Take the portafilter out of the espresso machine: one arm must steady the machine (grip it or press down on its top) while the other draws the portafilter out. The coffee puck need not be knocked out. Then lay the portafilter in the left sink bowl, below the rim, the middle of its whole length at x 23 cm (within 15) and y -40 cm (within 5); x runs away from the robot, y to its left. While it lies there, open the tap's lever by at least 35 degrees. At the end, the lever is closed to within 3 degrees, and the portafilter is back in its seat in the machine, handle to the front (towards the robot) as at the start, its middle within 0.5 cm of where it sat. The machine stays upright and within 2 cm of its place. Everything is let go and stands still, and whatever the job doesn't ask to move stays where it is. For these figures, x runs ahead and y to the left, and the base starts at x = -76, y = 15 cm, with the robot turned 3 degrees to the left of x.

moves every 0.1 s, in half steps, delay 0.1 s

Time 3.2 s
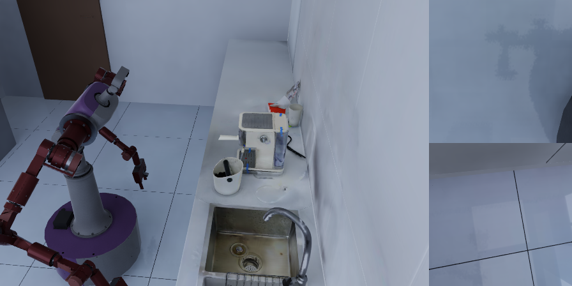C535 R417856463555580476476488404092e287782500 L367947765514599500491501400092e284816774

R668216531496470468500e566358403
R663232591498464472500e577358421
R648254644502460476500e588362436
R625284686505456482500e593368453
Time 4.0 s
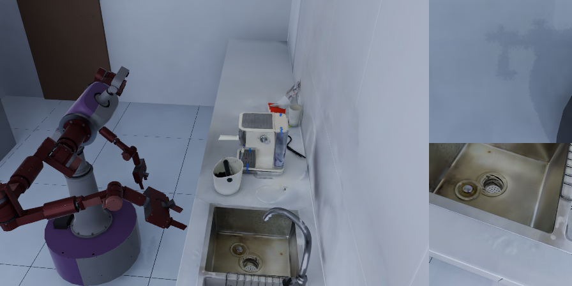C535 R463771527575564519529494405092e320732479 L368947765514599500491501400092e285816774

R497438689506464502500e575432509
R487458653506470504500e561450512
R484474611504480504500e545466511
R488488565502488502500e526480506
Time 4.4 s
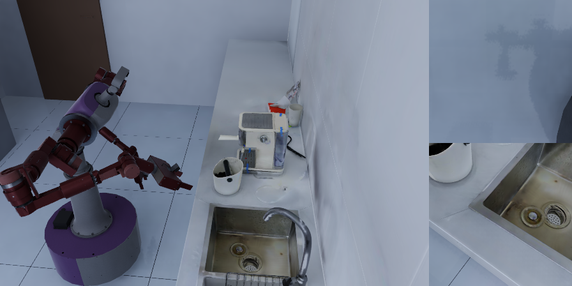C535 R462761560567564537549498413092e334720481 L367947765514599500491501400092e284816774

R494494526e508494501
R497498508
R498498504
R498500504
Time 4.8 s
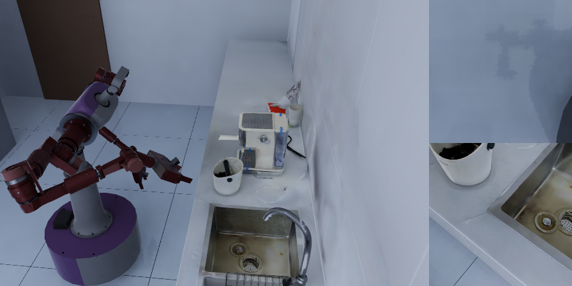C535 R461761564566564539552498415092e337717482 L367947765514599500492501400092e285817774

R496500504
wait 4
R503500508500502502500 L526480494
R505502516500504502500 L551460489500502498500
R505502522500506500500 L581440481500504498500
R504502524500506500500 L599426478500504498500
R506502528500506500500 L613416475498504496500
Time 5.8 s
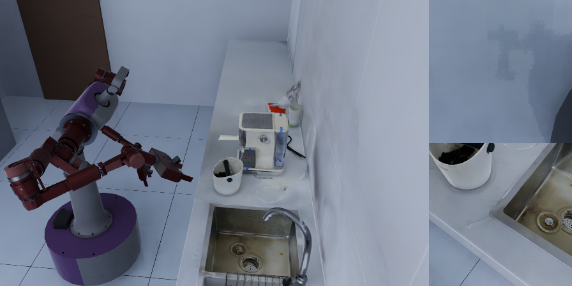C535 R462761569567565536547500412092e341713484 L385932761515599499489501401092e292821775

R506504530500508500500 L616412472498506496500
R506504532498510502500 L619410474500506496500
R508504534498510502500 L619410474500504496500
R508504538498510500500 L618410472498504496500
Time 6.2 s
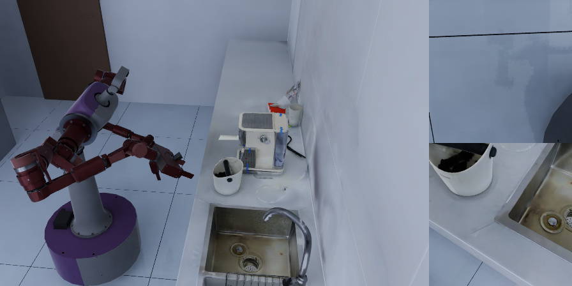C535 R464762576569565530539501408092e348705488 L410913756516599498486501401092e309829774

R509504542498512500500e538442536 L618410472498506496500
R509504542498510500500e541438541 L618406472500506494500
R509504542498510502500 L617402474500506494500
R509504542498512502500 L605394475498508494500
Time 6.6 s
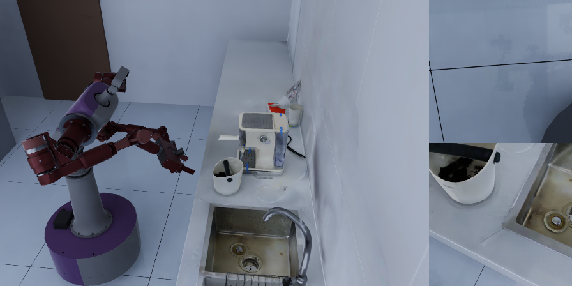C535 R466763584571566523530501405092e357694496 L434892750519598497481500402092e332835772

R509506544498512500500 L599384476497508492500
R509506542498510500500 L583376479497508492500
R509506542498510502500 L573370483497510490500
R509504544498512502500 L561362484497514488500
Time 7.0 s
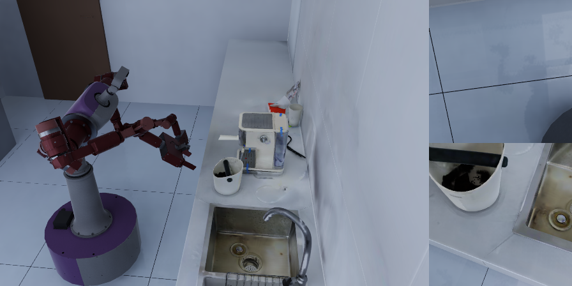C535 R467764594572567516521501402092e366686508 L451865746525597493474500404092e355835770

R507506544498512502500e542458563 L547358487495514488500
R509506542498512502500e538462566 L541358489495514488500
R509506542498512502500 L539356489495514488500
R507506542498512502500 L539356487495514488500
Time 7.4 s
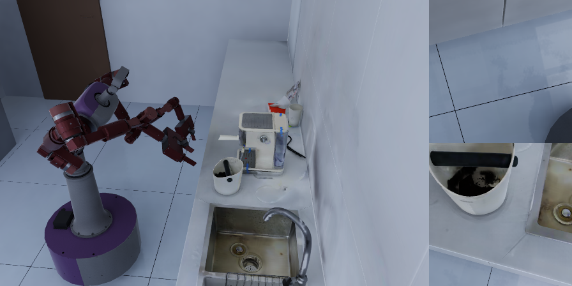C535 R469765602573568509511501401092e375679521 L459834743531594487463499407092e377829768

R507506542498512502500 L539356485497514488500
R509506544500512500500 L544358473495514486500
R509506542500512500500 L548364461493516486500
R509506542498512502500 L550378441493516488489
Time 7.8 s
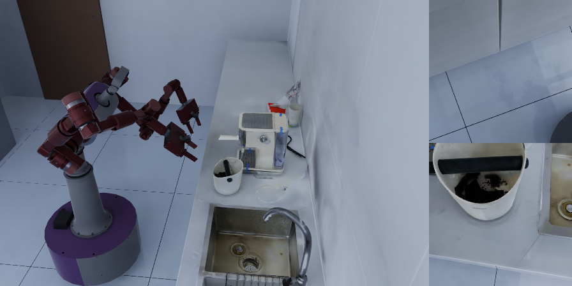C535 R472765611573568501501501400092e383676534 L469805736538590479453499412089e399817764

R509506544498512502500 L553388426493516488489e587426486
R507506544500512502500 L552404412491518489486e571432489
R507506542500512502500 L554420404491518489489
R509506544498512502500 L553428396491518489485
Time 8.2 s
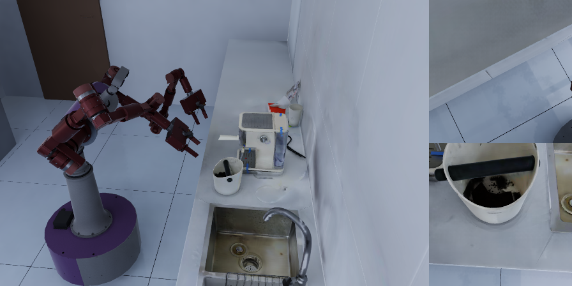C535 R474766620572569494491501400092e390675548 L480786717541585468442498419069e414803758

R509506542498512502500 L551434392491518491487
R507506542500512502500 L551436390489516491484e541442477
R507506542500512502500 L553438392489516491487e537442484
R507508542500512502500 L553438396491518491485
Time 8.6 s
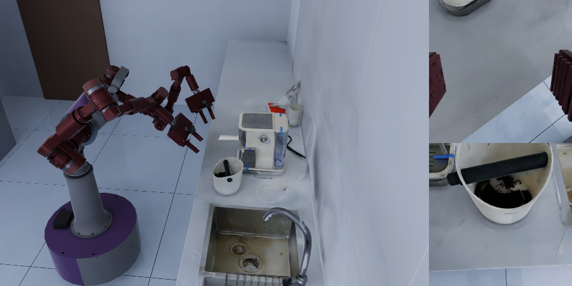C535 R476767629570570487481500402092e395676561 L492772693542580457431497427048e422790750

R509508544500512502500 L551438392491518491487
R507506540498512502500 L551438392491516491484
R506506536500510502500 L551436392491516491487e529428478
R506506534500508502500 L551436392491518491485e529422484
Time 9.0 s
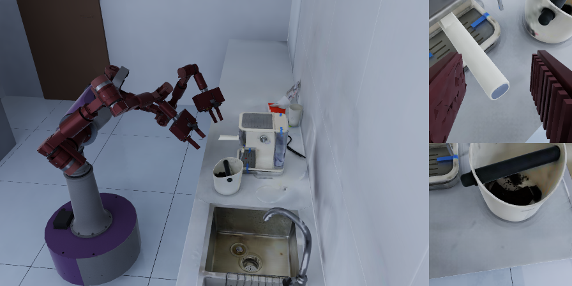C535 R477768636568571482474500404092e398678571 L501760672541574447423497436030e427778743

R506504532500510502500 L551438392491518491487
R504504528500508500500 L551438394489516491486
R504506526500506500500 L547438395491516491489
R503504522500506502500 L539448413494512492490e511414477
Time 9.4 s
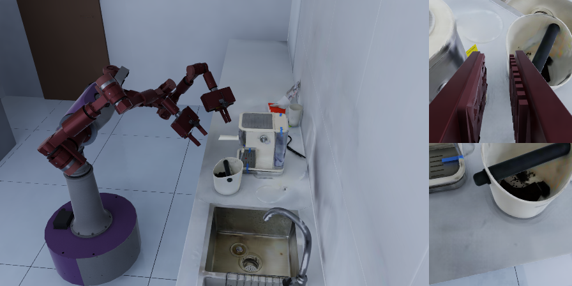C535 R478768642567571477468500405092e400681579 L513748650539567437415500447008e431761737

R503504518500506502500 L532456430494510494492e507422488
R503504510e515518509 L520476469498504498500
Re512514497 L504492494
hold
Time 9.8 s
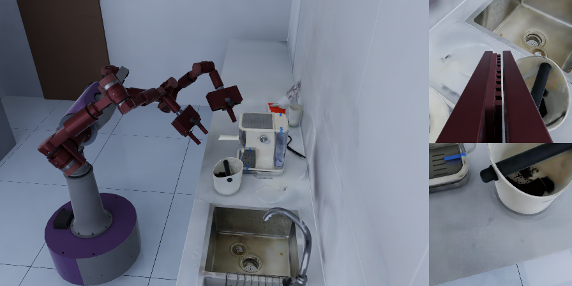C535 R479769645565572476465500406092e401683583 L517741640538564434413500451000e432750733

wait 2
B505500504
B510501508
B514501512
B518501513
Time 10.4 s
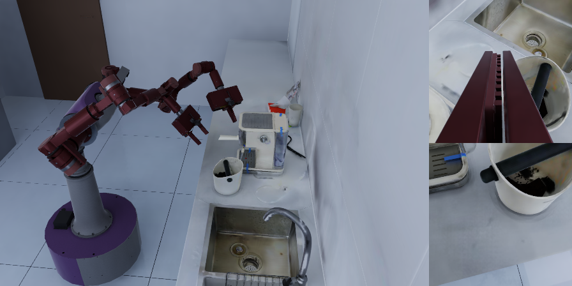C535 R481769646565572476466500406092e405683583 L519741642539565434413500450000e434750734

B519502515
B519502515
B519502515
B519503515
